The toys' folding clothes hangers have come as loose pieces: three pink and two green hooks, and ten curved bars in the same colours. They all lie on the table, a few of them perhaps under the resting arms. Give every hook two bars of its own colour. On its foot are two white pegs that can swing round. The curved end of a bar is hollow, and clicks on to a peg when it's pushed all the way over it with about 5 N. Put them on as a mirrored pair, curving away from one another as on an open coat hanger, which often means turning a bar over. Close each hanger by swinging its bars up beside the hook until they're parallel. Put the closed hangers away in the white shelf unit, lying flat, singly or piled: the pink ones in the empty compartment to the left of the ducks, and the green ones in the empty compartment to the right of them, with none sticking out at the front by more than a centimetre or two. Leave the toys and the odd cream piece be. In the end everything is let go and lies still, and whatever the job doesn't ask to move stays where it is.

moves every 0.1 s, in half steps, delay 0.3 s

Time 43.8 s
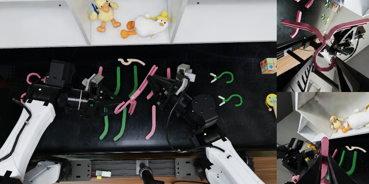C576 R508670301427510567552572546011 L487676281595529491530415542046

R473498472500482500490 L498494511506500499490
R477500477501486498490 L499494509
R482498483501490498490 L499496509504500498490
R486498488502494497490 L497496508
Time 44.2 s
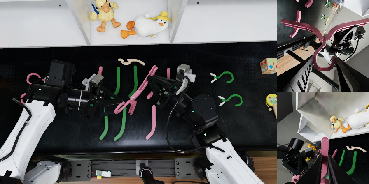C576 R508670301427510567552572546011 L487676281595529491530414542046

R490498493502496497490 L498496506501498498490
R494498498502500497490 L498498506
R496498502503504495490 L498498503
R498496503505504496490 L496498502
R496498502 L496498502
R497498501 L497498501
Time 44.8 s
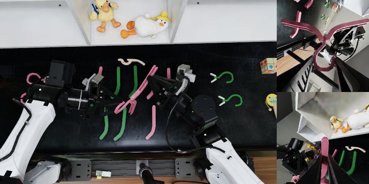C576 R508670301427510568553572546011 L487676281595529492530414542046

R497498501
R497498501 L497498501
R497498501 L497496501
R497498501 L499498502
L499498502
hold
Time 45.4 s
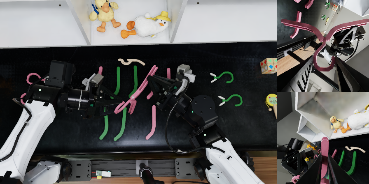C576 R508670301428510568553571546011 L487676281595529492530414542046

L500496500
L500496500
hold
L500496500
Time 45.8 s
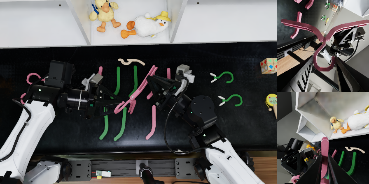C576 R507670301428510569554570546011 L486676281595529492530414542046

hold
R483500479496484502490 L501492506501502498490
R465502458492470504490 L502488508507502497490
R451504439490456508490 L505484515512502496490
R437506421487446508490 L505480522517502497490
R440510424486448507490 L505482522516502498490
R441508425486448507490 L505482522516502498490
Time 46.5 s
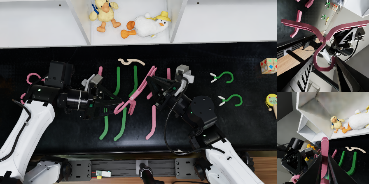C576 R507669300427510568554570547011 L486676281596528492529415543046

R443508427487448508490 L505482522516502498490
R456506443488460507490 L502486518513502499490
R466506456492470504490 L503488517510502499490
R474504466493478503490 L503490514510500499490
R474504466493478503490 L502490516510500499490
R480504475495484504490 L503494514507500500490
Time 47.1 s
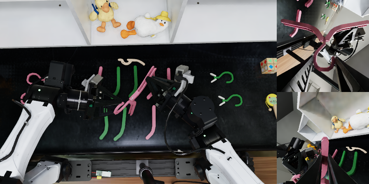C576 R507669300427510567553570548011 L486676280596528492529415543046

R483506482494488501490 L502496511506500502490
R487506487494490501490 L502498511506500502490
R491504492496494502490 L501498510
R495504497497496501490 L502500508503500502490
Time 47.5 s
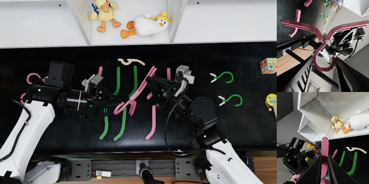C576 R507669300427509568553570548011 L486675280596527491528414543046

R498504499497500501490 L500500507
R502504504497502501490 L501502506
R502504504498502499490 L501502506
R502504504 L501502506
R502504504 L501502506
R502504504 L501502506
R502504504 L501502506
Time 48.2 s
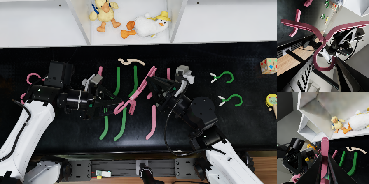C576 R507669300427509568554570548011 L486675281596528492528414543046

R501504503 L501502506
R501504503 L499502504
R501504503 L499502504
hold
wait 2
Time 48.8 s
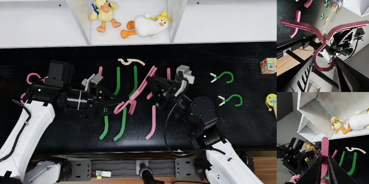C576 R507669300428510568554570547011 L486676281596528492529414542046

hold
L501496503
L501496503
R505496492500500500540
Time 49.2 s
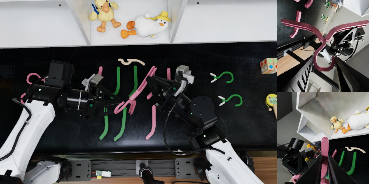C576 R507669301428510568554570547011 L486676281596528492529414542046

R513496484500500500540
R524488475502500504540
R532484466504500505537 L499504497
R524496470502498504529 L488510504512502500490
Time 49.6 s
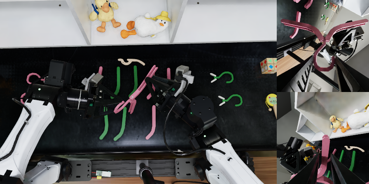C576 R507671300428512568555570546036 L486675281596528492529414541046

R509502479502494504511 L477516513529504500490
R499508487499494502500 L467518524544504498490
R498512489496494502500 L464514526557506497490
R498508492 L464514526563508496490
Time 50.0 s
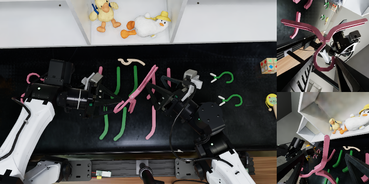C576 R512667297430510571556569546086 L486676282595529492529413540046

R498508492 L465514527567510496490
R498506492 L468516527567512496490
R499502494 L470516528567512496490
R501504503500492488500 L476520530565514495490
